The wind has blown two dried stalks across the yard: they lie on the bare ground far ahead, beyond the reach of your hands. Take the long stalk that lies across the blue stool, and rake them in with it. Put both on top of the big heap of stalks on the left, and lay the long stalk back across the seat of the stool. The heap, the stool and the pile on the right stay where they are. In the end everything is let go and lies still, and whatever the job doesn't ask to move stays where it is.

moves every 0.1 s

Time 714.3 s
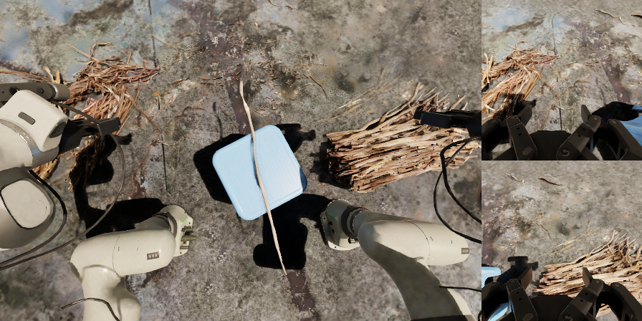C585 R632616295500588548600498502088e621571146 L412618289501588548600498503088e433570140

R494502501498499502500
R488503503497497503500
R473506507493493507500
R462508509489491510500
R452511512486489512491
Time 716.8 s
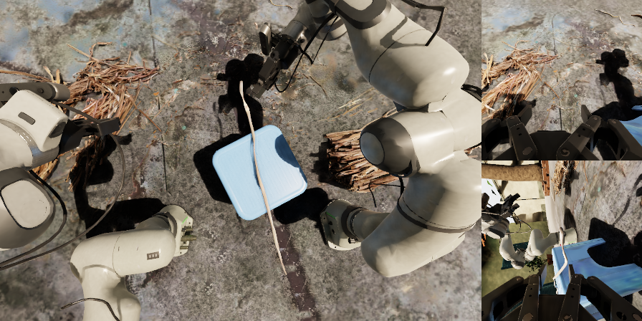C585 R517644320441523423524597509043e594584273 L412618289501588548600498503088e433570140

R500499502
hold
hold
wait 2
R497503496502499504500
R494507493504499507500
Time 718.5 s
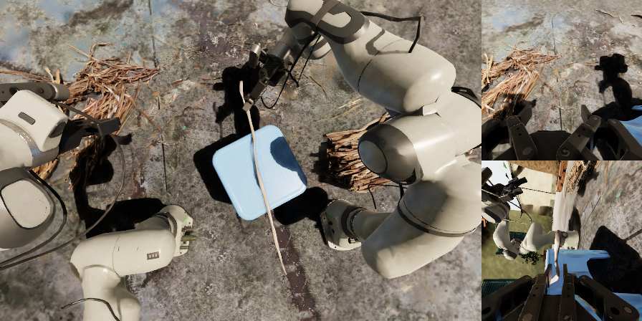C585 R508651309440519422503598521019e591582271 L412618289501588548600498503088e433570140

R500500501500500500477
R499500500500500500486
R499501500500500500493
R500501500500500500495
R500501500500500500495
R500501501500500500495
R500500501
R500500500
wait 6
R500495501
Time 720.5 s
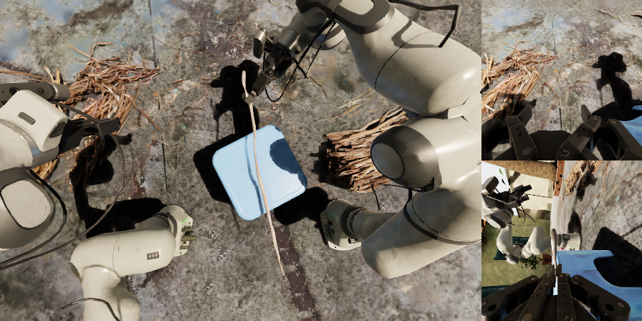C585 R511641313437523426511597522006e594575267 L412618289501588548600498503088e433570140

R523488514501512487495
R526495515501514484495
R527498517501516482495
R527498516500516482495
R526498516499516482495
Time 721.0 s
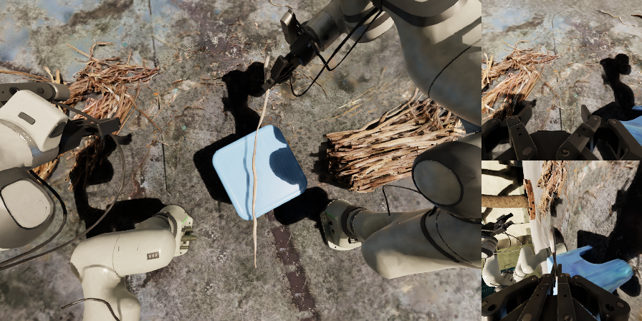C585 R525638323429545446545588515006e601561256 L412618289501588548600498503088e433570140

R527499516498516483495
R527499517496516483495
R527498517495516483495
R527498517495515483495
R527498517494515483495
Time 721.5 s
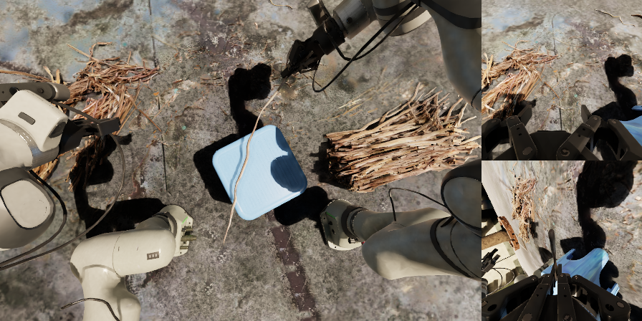C585 R540637333433564462572569490006e605555249 L412618289501588548600498503088e433570140

R528498517492516484495
R528498518492516484495
R528497518491515485495
R527496518490515485495
R527497518488515486495
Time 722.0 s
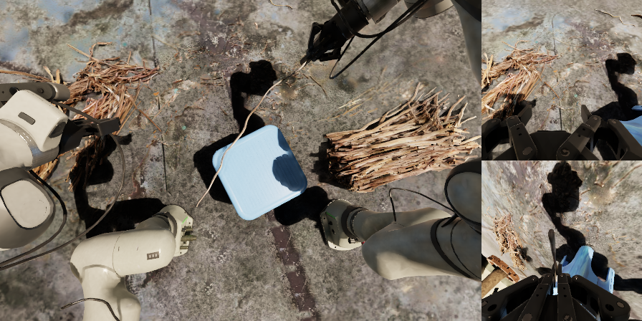C585 R556635343443576469580542457006e607556249 L412618289501588548600498503088e433570140

R528498518488515487495
R528497519487516488495
R528496518486516488495
R527498519486515490495
R525499520486515491495
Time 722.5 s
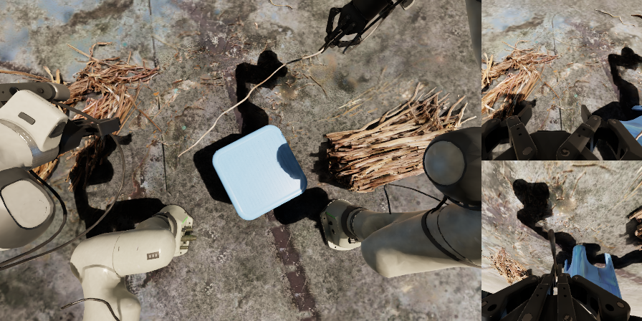C585 R571635353450580466568511427006e607562259 L412618289501588548600498503088e433570140

R519505523489518493495
R513510526492519495495
R505520528496521498495
R502526531498523500495
R500529532500524501495
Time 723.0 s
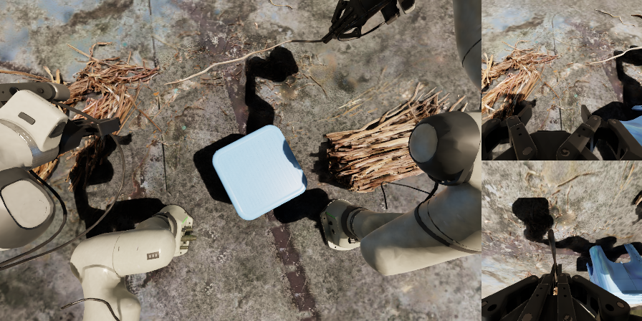C585 R576644369444580479534500406006e608569266 L412618289501588548600498503088e433570140

R499528531500523500495
R499528532500523500495
R499529532500524500495
R500529532500524500495
R499528531500523500495
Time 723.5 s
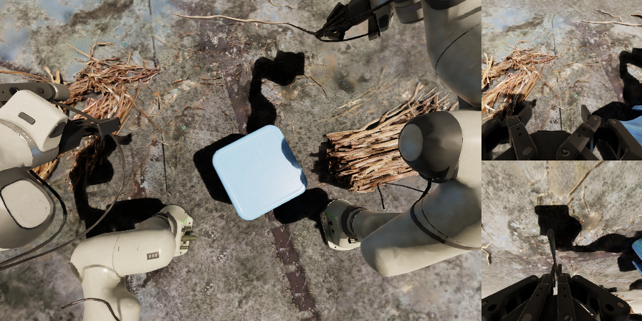C585 R577659386440580506490500401006e605571268 L412618289501588548600498503088e433570140

R498528533500523500495
R500530533500524500495
R500529533500524501495
R499529532500523501495
R500529533500523500495
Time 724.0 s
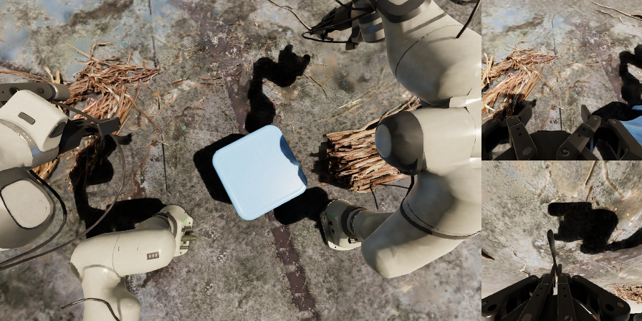C585 R578675404449580531448499415006e599580272 L412618289501588548600498503088e433570140

R500528534500524500495
R499528534501524500495
R500528534501523500495
R500526530500521500495
R500522527500518500495
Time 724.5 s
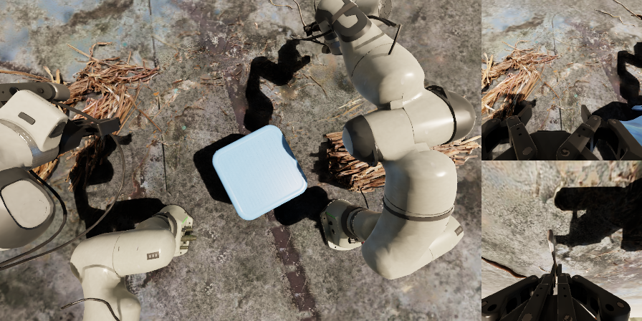C585 R578690420466580550417500444006e592596278 L412618289501588548600498503088e433570140

R500513519500512500495
R500508512500507500495
R501502505499503501495
hold
hold
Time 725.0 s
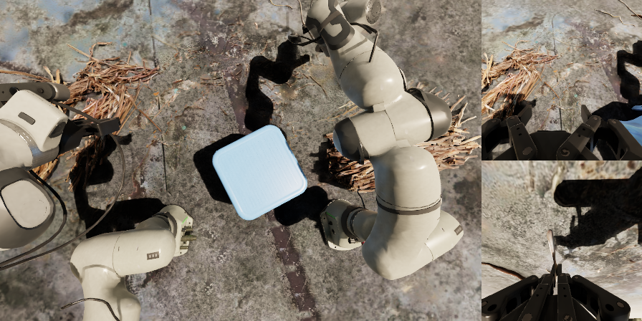C585 R578693424471580552412500452006e590603280 L412618289501588548600498503088e433570140

hold
hold
hold
hold
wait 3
R501505500501502498495
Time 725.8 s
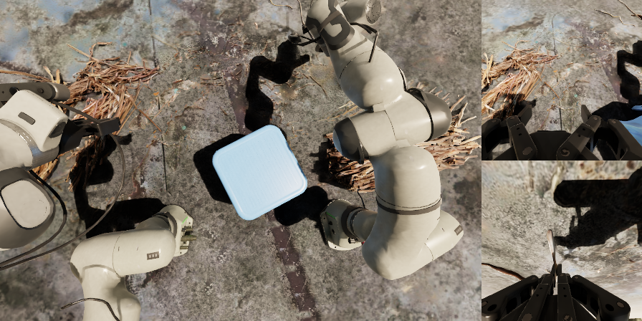C585 R579693425471580552412499452006e590603280 L412618289501588548600498503088e433570140

R503510499502504496495
R502521498502504495495
R501528497501503496495
R502525500
R501517502500500500495
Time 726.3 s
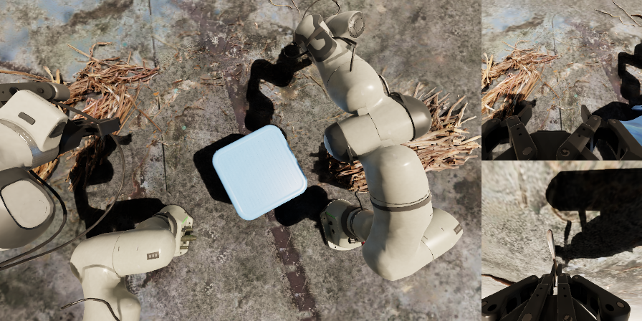C585 R580705424479581555410506456006e588609281 L412618289501588548600498503088e433570140

R497506502500497501495
R496502500500495500495
R494501499500493500495
R493500498499493500495
R493499498499492500495
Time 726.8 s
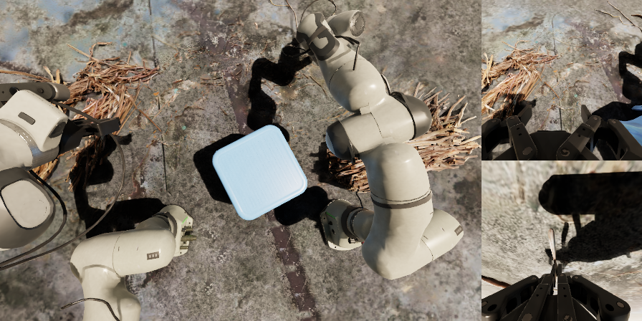C585 R577706424473582551415506447006e590611282 L412618289501588548600498503088e433570140

R493499498499491500495
R492500497499490500495
R492500497499490500495
R491500495499489500495 L502503504500498500500
R491499495500489500495 L505506507499497499500
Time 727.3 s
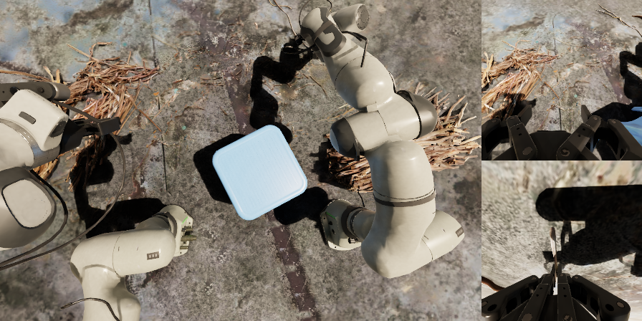C585 R573706422465583544427506432006e593611283 L413618289500588548600498504088e433568141

R492499494500489500495 L511514517498494498500
R491499493499488500495 L516519525497491497500
R492499489499489500495 L521524532496488498493
R493499486499489500495 L523526535496486497493
R493500481500490499495 L523527536496485497490
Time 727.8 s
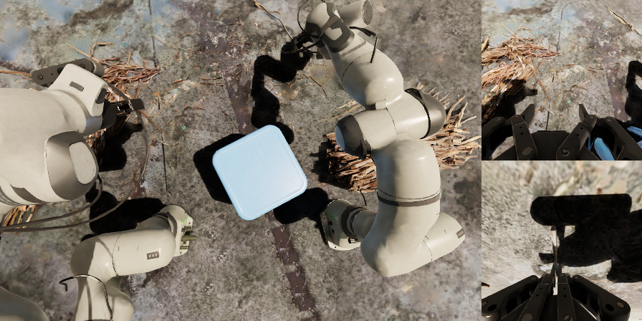C585 R570706418458583536441505420006e595609283 L421629301496591542597494522081e435556156

R493499479500491499495 L522527536496485496500
R494499476500492499495 L523526536496486497492
R495499475499492499495 L523527536496486497500
R496500474499491499495 L523527536496486497493
R496499474500491499495 L522527536496486497500
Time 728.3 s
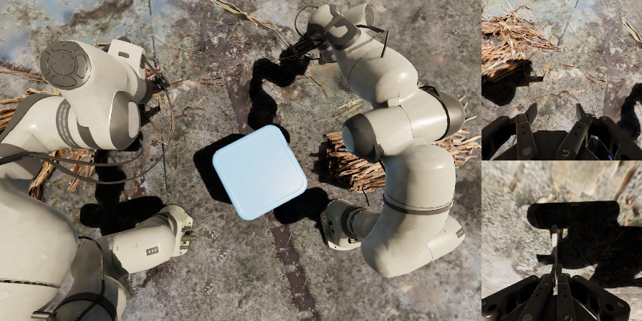C585 R567706405455585527456506410005e594598280 L435645321492594532585489551071e438545189

R497499474500492500495 L521527536496486497493
R497499475500492500495 L522527536496486497500
R497499475500492499495 L523527537496485497493
R497500475499491499495 L523527537495485497500
R496499473499491499495 L522527536495486497493
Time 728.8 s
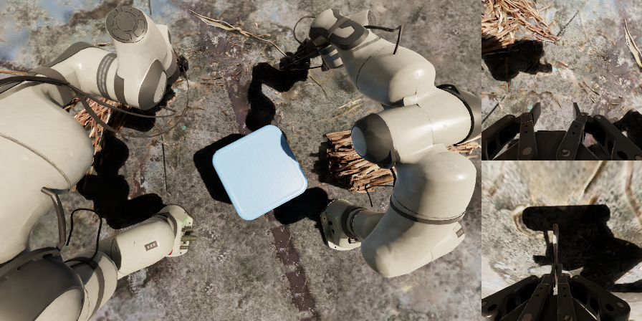C585 R565706392453586519470505405005e594590277 L447660340492597522567489573061e432546220

R497499474500492499495 L522527536496486497500
R498499473500492499495 L523527535496486497493
R497499473500492499495 L524527535495486497500
R498499474500492499495 L522527536495486497494
R499499474500492499495 L522527537496486498500
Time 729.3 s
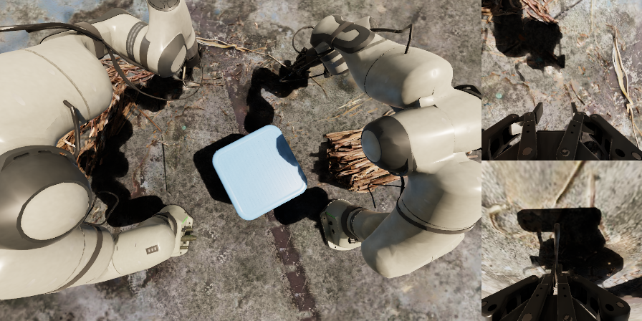C585 R565706379452587512485505401005e595583273 L459675358494599512544492589052e426559249

R499499473500492499495 L524528536496486498493
R499499473500492499495 L524527536496486497500
R499499479501495500495 L522527536495486497493
R499499485501496500495 L522527536495486497500
R499498496501502500495 L522524532496488497495
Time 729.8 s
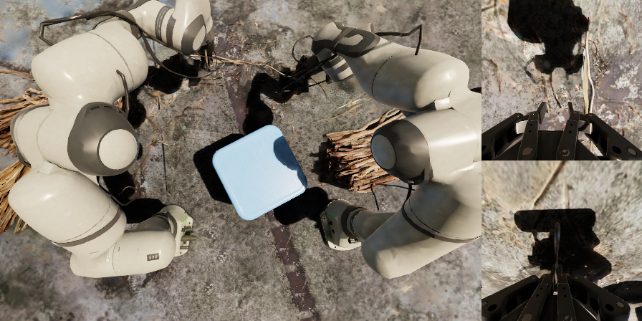C585 R565706370452588508494506400005e596577269 L472690376498600503519497598043e431580269

R499497504500506500495 L519521528497489498500
R498496507500508500495 L511513518497493499500
R498496506500508500495 L507507512498496499500
R499497503501504500495 L504502505
hold
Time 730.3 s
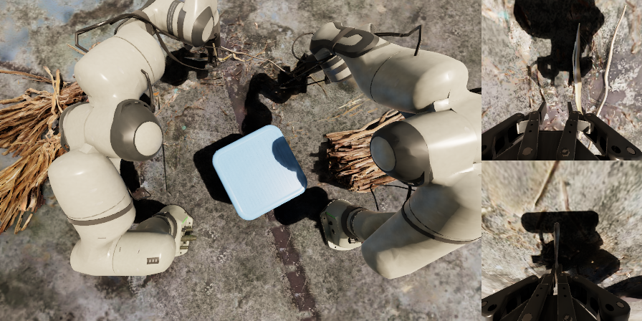C585 R565704373454588513483505402005e595577269 L476695383500600500509500600041e436593275

hold
hold
hold
hold
hold
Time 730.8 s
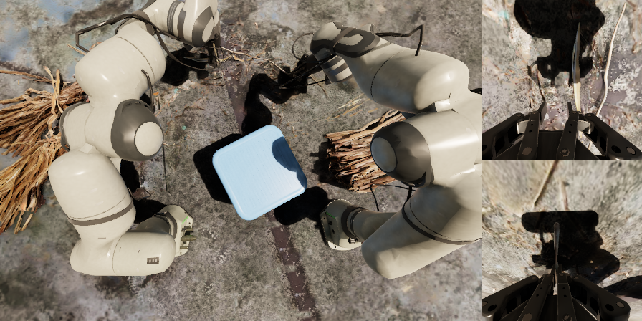C585 R565704372453588513483506402005e595576268 L476695383500600500509500600041e436593275

hold
hold
hold
hold
hold
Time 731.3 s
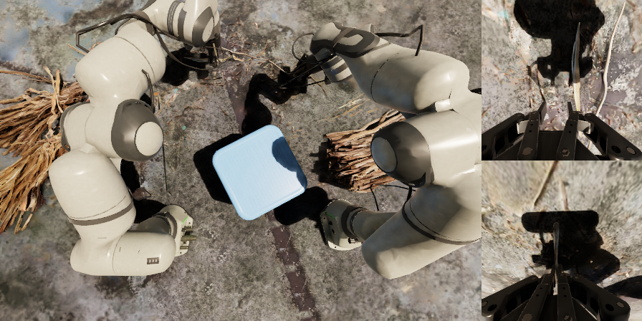C585 R565704372453588513483506402005e595576268 L476695383500600500509500600041e436593275

hold
hold
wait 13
R506497502500501500495 L498504505501499499500
R511493504499502500495 L496507510502498499500
R524485507498505500495 L493515521505497497500
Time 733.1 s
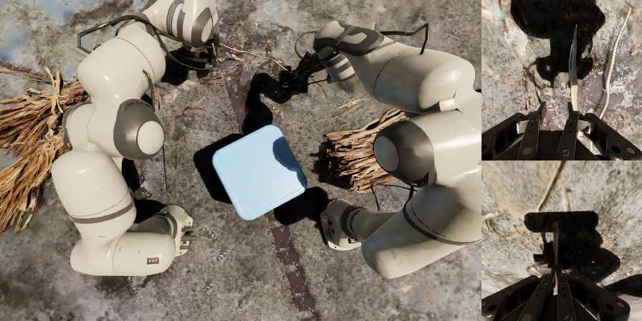C585 R567703373454587514481506402005e596576268 L475697385501600501508499600041e436595276

R533480509498506500495 L492520528507496496500
R545479513498508500495 L492522525506496496500
R550483515497509500495 L494521518504498497500
R553492518498509500495 L499516509
R553497520499509500495 L500516503
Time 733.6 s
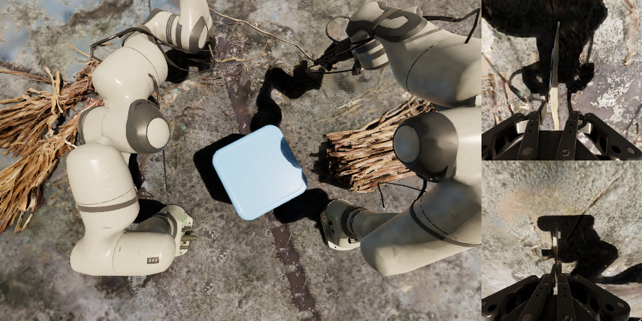C585 R594694382456588520464503407005e605573269 L472708395506599510503490599041e435605279

R555502520499510500495 L501512500
R554502521499510500495 L500508501
R554501522500510500495 L499502501501499500460
R554502522500510500495 L500501501501499500460
R554502521499510500495 L500501500500500500461
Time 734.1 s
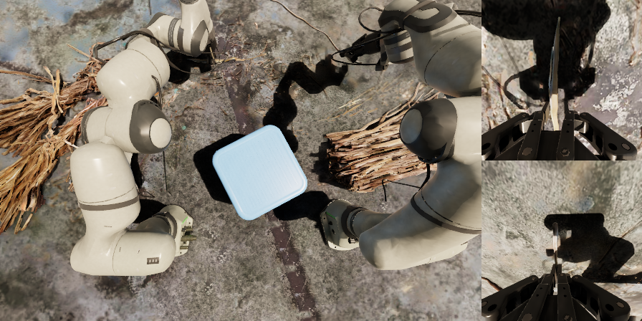C585 R624694393461588528446503416005e615580275 L472711395506599510502490599025e435607280

R554501522499510500495 L500502500500500500470
R554501522500509500495 L500502500500500500480
R554502522500509500495 L500501500500500500487
R555502522499510500495 L500501500500500500487
R554501522499510500495 L500501500500500500487
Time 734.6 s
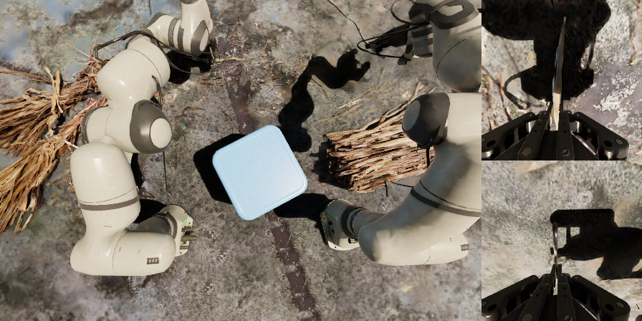C585 R655695404467588535431503428005e626590281 L472711395506599510503490599013e435607280

R548502519499509500495
R542502517499507500495
R527501512499504500495
R516500509499503500495
R505501504
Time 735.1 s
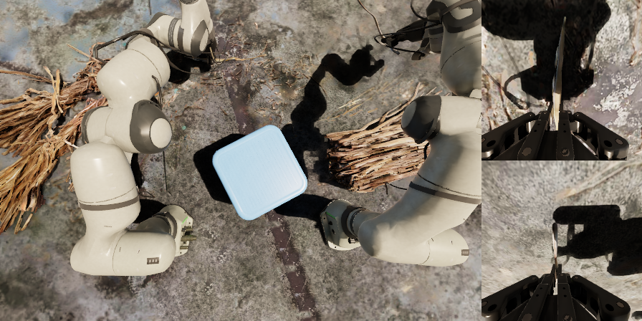C585 R671695410470587539424503435005e635601284 L472711395506599510503490599013e435607280

hold
R499501499
hold
hold
hold
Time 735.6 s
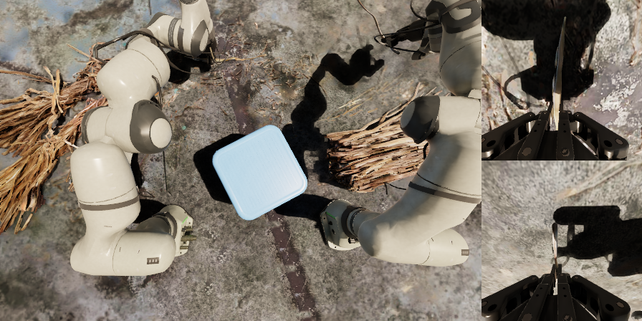C585 R671695410471588538424503436005e635602284 L472711395506599510503490599013e435606280

hold
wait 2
R500507500 L499495499
R500513500 L499489498
R500522501500500499495 L489477492500502500490
R500526503 L479467487500504500490
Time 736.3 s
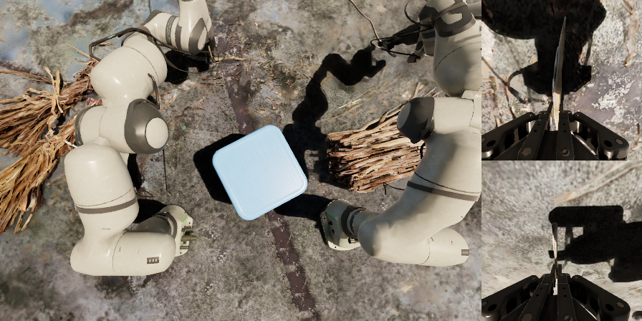C585 R671702410472588537424502436005e635604285 L470706394505599510505489599013e433601278

R498520501500499500495 L462465479500508500490
R497513500 L453469474500511499490
R493502498500497500495 L447473471500512499490
R489501495500496500495 L445473471500512499490
R487500492500496500495 L447474471499512499490
